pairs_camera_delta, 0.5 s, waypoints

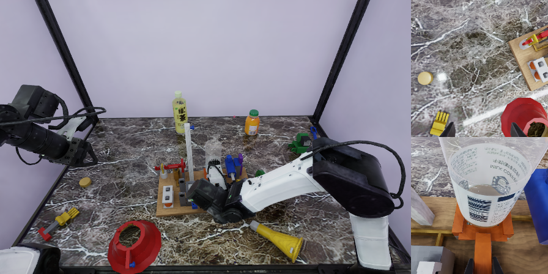R 34 173 731, -6 -12 99, 99 -9 5, 16. L -333 63 592, 23 39 89, 95 11 -29, 54. Camera 653, -1 -76 -65

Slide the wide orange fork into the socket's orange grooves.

R: position x=-2 y=-1 z=+0 grip=+15 | L: position x=+0 y=+0 z=+0 rotation rx=+0.1 ry=+0.0 rz=+0.0 grip=+1
